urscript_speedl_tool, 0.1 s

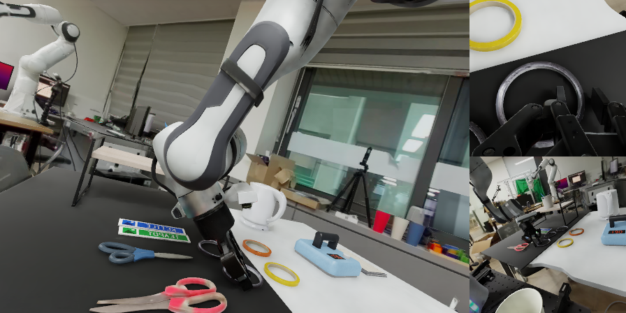R 99 238 484, 71 71 5, 7 0 -100, 34. Camera 264, 0 0 100, 95 -30 0

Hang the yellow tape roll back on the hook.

speedl(in_tool([0.001, 0.003, 0.000, 0.00, 0.00, 0.00]), a=5)
rq_move(159)
